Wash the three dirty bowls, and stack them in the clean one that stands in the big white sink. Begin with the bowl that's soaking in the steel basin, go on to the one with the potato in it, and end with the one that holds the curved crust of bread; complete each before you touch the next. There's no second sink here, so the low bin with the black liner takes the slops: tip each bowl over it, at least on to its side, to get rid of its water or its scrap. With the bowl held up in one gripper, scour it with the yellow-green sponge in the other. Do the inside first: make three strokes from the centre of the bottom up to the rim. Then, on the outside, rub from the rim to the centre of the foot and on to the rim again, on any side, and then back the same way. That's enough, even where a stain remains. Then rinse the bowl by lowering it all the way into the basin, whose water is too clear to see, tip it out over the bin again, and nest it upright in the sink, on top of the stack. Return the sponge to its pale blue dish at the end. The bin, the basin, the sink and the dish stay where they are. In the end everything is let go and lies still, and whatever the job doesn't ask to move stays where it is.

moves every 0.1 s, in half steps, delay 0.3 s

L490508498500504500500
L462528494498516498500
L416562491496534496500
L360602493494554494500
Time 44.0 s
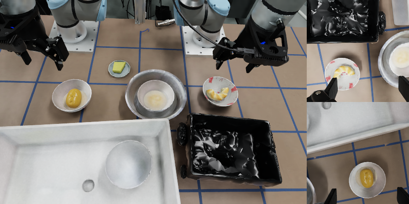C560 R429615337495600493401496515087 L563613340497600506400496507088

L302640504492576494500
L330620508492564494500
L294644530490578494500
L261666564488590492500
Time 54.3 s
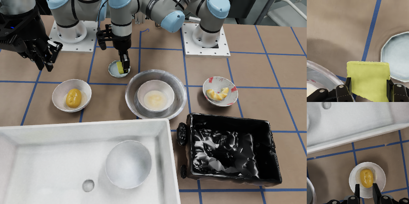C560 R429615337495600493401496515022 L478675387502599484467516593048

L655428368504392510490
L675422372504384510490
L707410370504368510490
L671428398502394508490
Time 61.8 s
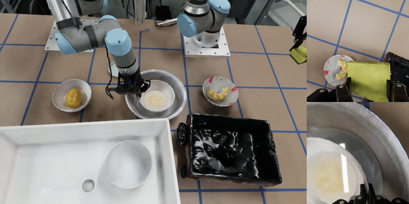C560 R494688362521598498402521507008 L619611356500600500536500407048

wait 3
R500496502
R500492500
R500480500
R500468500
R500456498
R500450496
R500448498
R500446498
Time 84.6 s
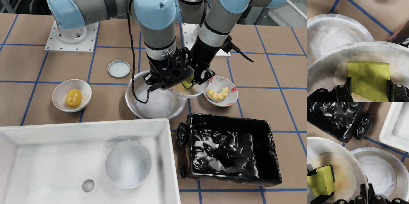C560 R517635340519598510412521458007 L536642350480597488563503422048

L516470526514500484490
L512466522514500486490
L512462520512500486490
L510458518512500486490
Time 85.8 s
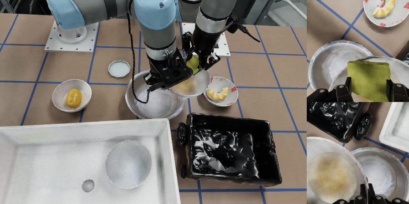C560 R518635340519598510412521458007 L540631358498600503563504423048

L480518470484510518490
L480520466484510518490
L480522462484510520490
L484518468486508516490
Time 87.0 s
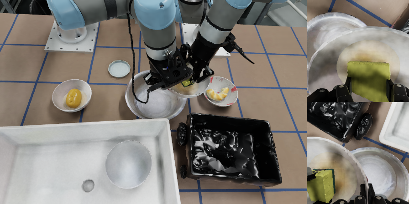C560 R518635340519598510412521458007 L533637348476596488553502415048

L496520492492510508490
L510514508502506496490
L524510520510504484490
L526508522512502480490
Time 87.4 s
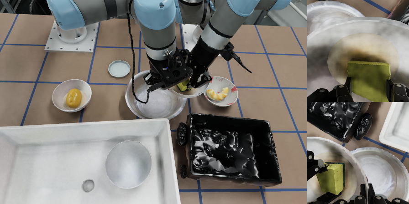C560 R517635340519598510412521458007 L531640344467593482548501413048

L530502526514500476490
L532502528516500476490
L528500526514500478490
L530496528514500478490
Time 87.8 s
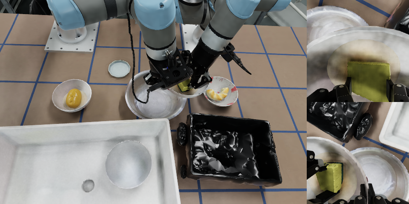C560 R517635340519598510412521458007 L533642346471595486547501412048

L530490528514500480490
L530484528514500480490
L532478528514500478490
L530470526514500480490
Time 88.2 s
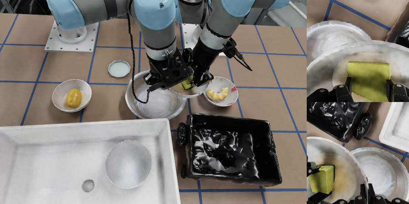C560 R517635340519598510412521458007 L536642349479597491547502412048

L526464524512500480490
L520470518510500484490
L516468516510500486490
L514464514508500486490
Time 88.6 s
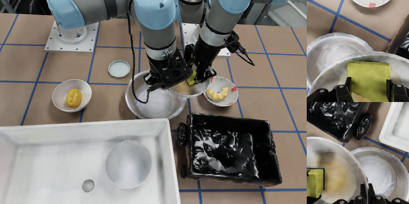C560 R517635340519598510412521458007 L540640353488599496547503412048

L514460512510500486490
L514456512510500484490
L516454512510500484490
L516454514510500484490
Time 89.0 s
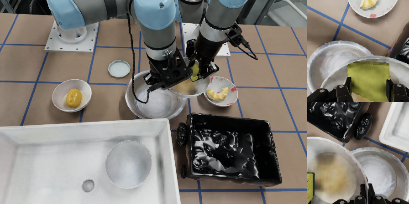C560 R518635340519598510412521458007 L542635355495600501547503412048

L514460512508500486490
L510470508506500490490
L506480504504500494490
L504488502
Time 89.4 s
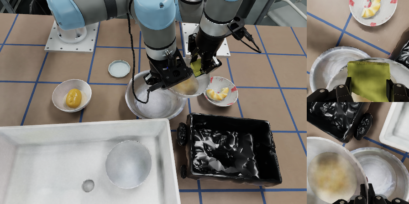C560 R518635340519598510412521458007 L544631356500600505548504412048

L502494500
hold
hold
hold
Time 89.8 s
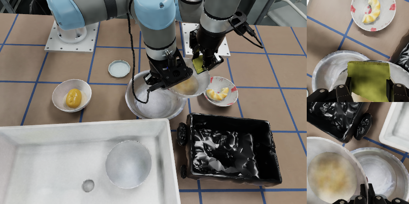C560 R517635340519598510412521458007 L545628357503600507548504412048

hold
L490506496494504508490
L480512492490506516490
L470518488486510524490
L472518488486510522490
L472520484486510522490
L472522480488510520490
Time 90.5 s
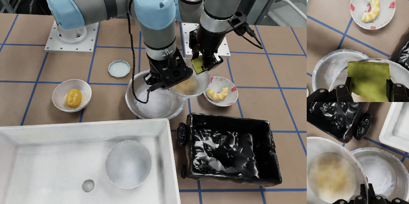C560 R517635340519598510412521458007 L544628356501600505546504412048

L472524476488508520490
L472526472488508520490
L472528470488508522490
L478524476490508518490
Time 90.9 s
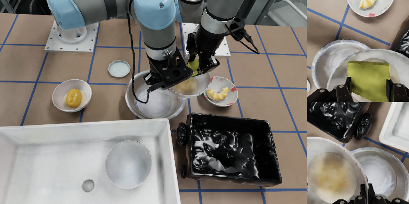C560 R518635340519598510412521458007 L540631354492600500542503409048

L478524476490508518490
L476526476490508518490
L474526474490508518490
L472528472488508520490
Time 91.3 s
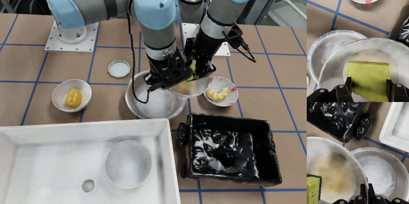C560 R518635340519598510412521458007 L537633351484599496539502408048

L472528472488508520490
L478524476490508516490
L476526480488510520490
L474528482486512524490
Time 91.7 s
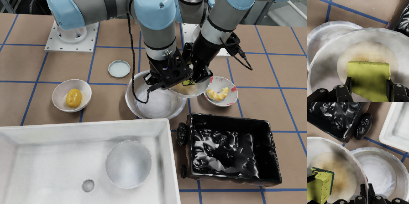C560 R518635340519598510412521458007 L533636348476597492536501407048

L476526486486510524490
L494522496492508512490
L512516506500506496490
L528512516506502484490
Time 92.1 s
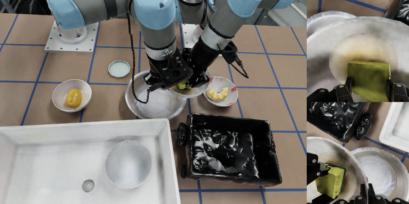C560 R518635340519598510412521458007 L530639345468594489532499405048

L532508518510502480490
L536504520512500476490
L540502520512500474490
L542500520512500472490
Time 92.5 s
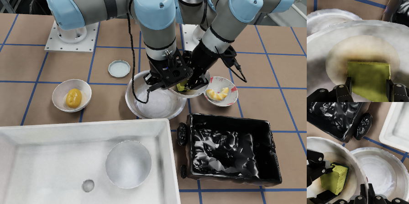C560 R518635340519598510412521458007 L531642345466593488529499404048

L542494522512500474490
L542488522512500474490
L538484520512500478490
L536478518510500478490
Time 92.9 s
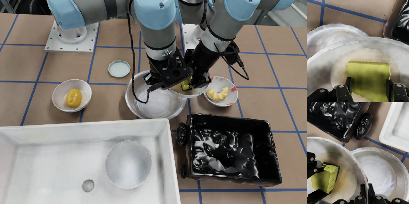C560 R518635340519598510412521458007 L536642348477597493529500404048

L534472518510500480490
L530472516508500482490
L526468514508500482490
L522464512508500484490
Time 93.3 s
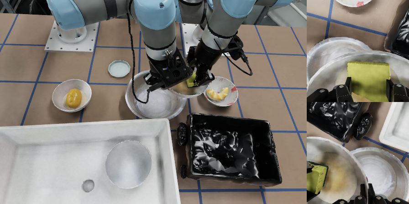C560 R518635340519598510412521458007 L540640350487599498529502404048

L520460510508500484490
L518456510508500484490
L518454510508500484490
L518454510508500484490
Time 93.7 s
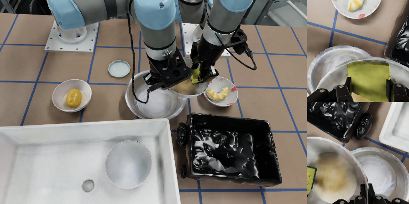C560 R518635340519598510412521458007 L544636352494600501529503404048

L516458508506500486490
R502492498486492504492 L512460510514494496490
R504484494472486510492 L510462510520490506490
R506476492460480514492 L508462514526486514490
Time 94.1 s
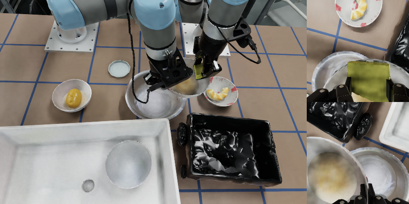C560 R518635340519598510412521458007 L546631353501600505530504405048

R506470492452476516492 L508464516532482520490
R508466492448474517492 L508468516534480524490
R508464492446472517492 L510472514534478526490
R510462494446472517492 L512476508534478526490
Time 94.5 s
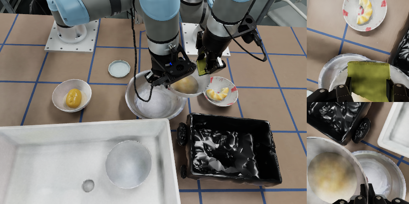C560 R518634339515599501413514452007 L547626354500599512533511406048

R512462496446472519492 L514480504534478526490
R512460500444472519492 L518482500534478526490
R514460502444474519492 L520484498536478526490
R514460504444474519492 L522484500536478528490
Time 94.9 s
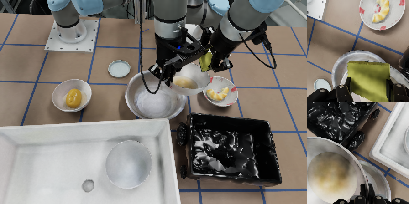C560 R519630338509598481419496442007 L548623356489596526539528412048

R514460506444474519492 L524482502536478528490
R514460508444472519492 L526482506534478528490
R516460510446472519492 L526482508534478528490
R516460514446472519492 L528484512534478526490
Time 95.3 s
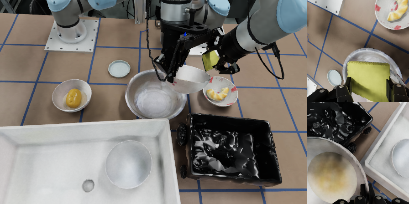C560 R520625338505591460427476436007 L550621356476589538542545421048

R516460516446472519492 L526486516534478526490
R516462518444474517492 L528486522536478526490
R516462520444474517492 L530488524536478526490
R516464522444474517492 L530488528536478528490
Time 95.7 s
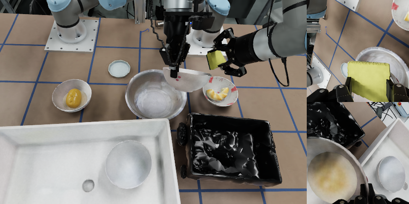C560 R522620338505580440437456436007 L553619357463580548543560433048

R516464526444474519492 L530490530534478528490
R516468528446472519492 L526492528534478528490
R516472528446474519492 L522494528534478526490
R512480524458480514493 L516496522526484520490
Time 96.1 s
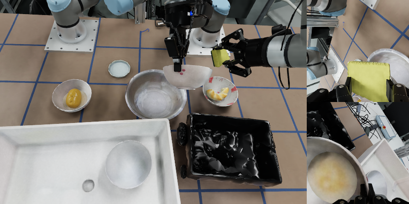C560 R524615340507564424448437442007 L557617360450567555541574447048

R512482524462482514493 L510498518526484518490
R510484522464482512493 L508500514524486518490
R510486522466484512493 L504500512522486518490
R510488522466484512493 L502502510522486518490
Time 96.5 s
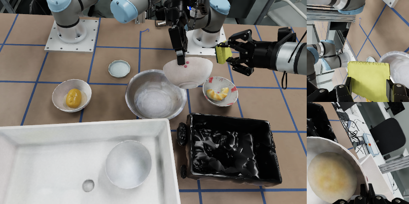C560 R526611343512547413459422452007 L560616363439554559537584461048

R510490522468484510493 L502504508520486516490
R510492520470484510493 L500506506520488514490
R508492520472486510493 L500508506518488514490
R508494518474488508492 L498510504516490512490
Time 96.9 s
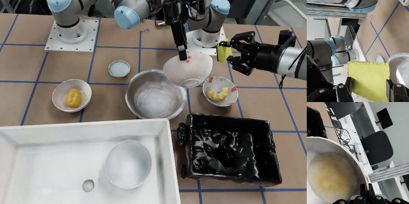C560 R528609346517535408466414462007 L560616365433543560533590471048

R508496518476488508493 L496512502516490512490
R506496516480490508493 L496512500514492510490
R506498516482490508493 L496512500512492510490
R506498514484490506493 L496512500512492510490
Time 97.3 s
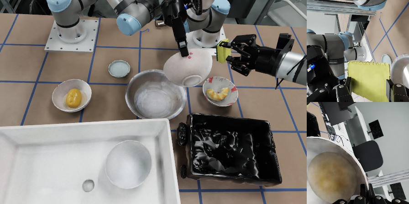C560 R529608348521524405471409470007 L560617365428535560529594480048

R506498512484492506493 L496510500510492508490
R504500510486494504493 L498510500508494506490
R504500510488494504493 L498508500508494506490
R504502510490494504493 L498508498508494506490
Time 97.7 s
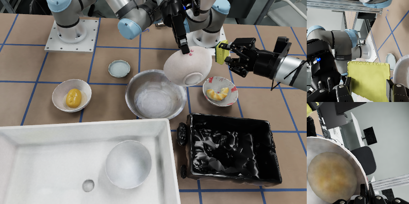C560 R529607349524517405475406477007 L560618365425529559525596486048

R504502510490494504493 L498508498508496506490
R504502510490494504493 L496508498508496506490
R504502508490494504493 L496508498506496506490
R504502508490494504493 L496508498506496506490
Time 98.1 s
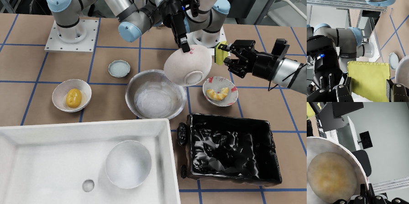C560 R530606350527512404477404482007 L560619365423525558523597489048

R504502508490494504493 L498508498506494506490
R504502508490494504493 L498506498508494506490
R504500508490496504493 L498506498508494506490
R502500508490496504493 L498506498508494506490
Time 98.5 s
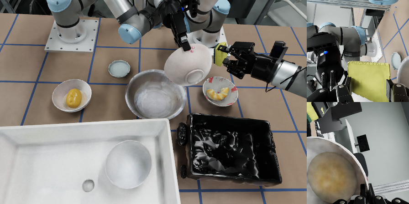C560 R530606351529508405479403485007 L559620365421522558521597492048

R502502508490496504493 L498506498506496504490
R502502506494496502493 L498506498504496504490
R502504504 L498504500
R502504502
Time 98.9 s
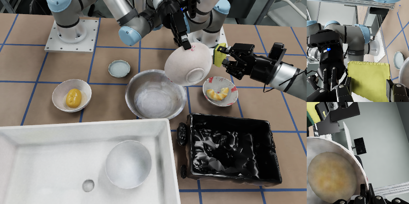C560 R531606352531505405480403489007 L559620365420518557519598496048

R500504500
R500504500
R500504500
hold
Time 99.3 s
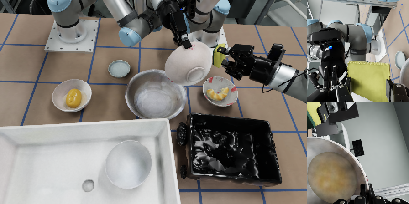C560 R531605353532503405481402491007 L559621365419517556518598497048

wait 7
L490502494500498498490
R500500500502500502493 L478504490498496498490
L472506488498494498490
R502500502500494502493 L476502478
R504496502498488502493 L484500470500500500490
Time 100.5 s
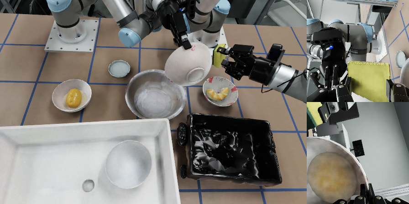C560 R531606353532503405481402491007 L558621364418516556518598498048

R508494504496482502493 L494496462
R508494504494478502493 L500496456502504500490
R508494506494478502493 L504494454
R510494506492474502493 L500496454502504500490
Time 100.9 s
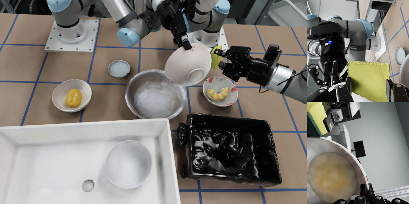C560 R531607353534504406483402490007 L556621362418517554519598497048

R510492508492472502493 L496496452
R510492508492472502493 L494498458
R510492508492470502493 L488498458
R510492508490468504493 L486500458502504500490
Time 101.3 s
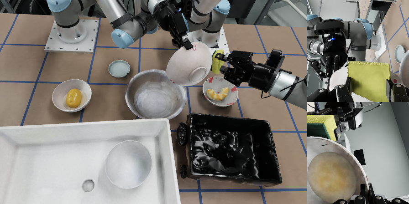C560 R532606353543502410485402491007 L556621357418517555519598497048

R510494508490468504493 L484500458
R512494510490464504493 L482500456500496500490
R512494512490460504493 L480500454496486502490
R510494512492468502493 L484500464496486502490
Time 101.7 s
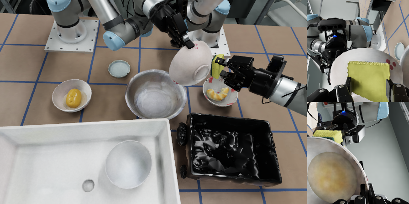C560 R534606354553500415487401492007 L555620352419517556519598498048

R510494512492468502493 L484502472496480502490
R508494512492470502493 L486504480494476502490
R508494514490466502493 L482504486492472502490
R510494514490464504493 L476504488492468504490
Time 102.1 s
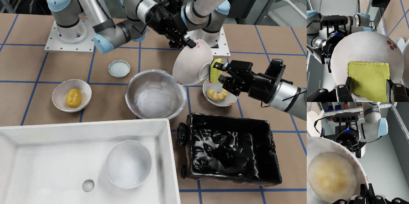C560 R535606355565498424490401494007 L553620347417517553518598497048

R508494514490464504493 L478502478492474502490
R508494514490466504493 L480502470494480502490
R506494514490468502493 L486500460496486502490
R504494512492474502493 L490498462498490502490
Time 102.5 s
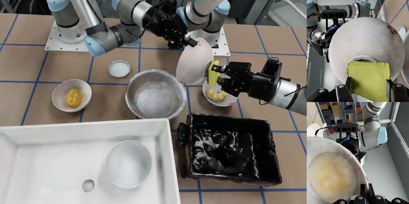C560 R536606357575496434492400496007 L550621345412517543518598497048

R506496512492472502493 L482500466500500500490
R506498512492470502493 L474504472504508500490
R506496510492474502493 L474504480504510500490
R506496510492472502493 L468506484506516498490
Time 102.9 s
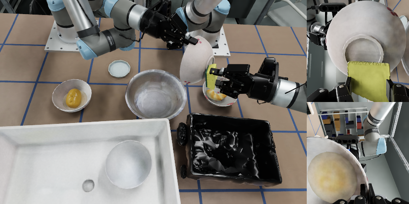C560 R537605358584495446494400499007 L548621340408517536517598496048

R504498510492472502493 L466508486506520498490
R504498510492472502493 L462510486506522498490
R504498510492474502493 L460510490506522498490
R504498510494476502493 L456512492506522498490
